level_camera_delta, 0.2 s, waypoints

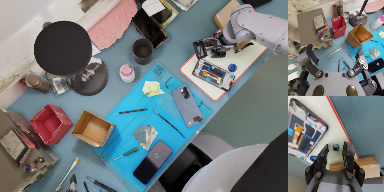R 289 982 365, -18 98 -4, -24 0 97, 46. L -272 763 -138, -38 56 74, 89 1 46, 121. Camera 998, 0 99 17, 100 0 0

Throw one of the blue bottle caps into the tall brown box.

R500500500500500499501
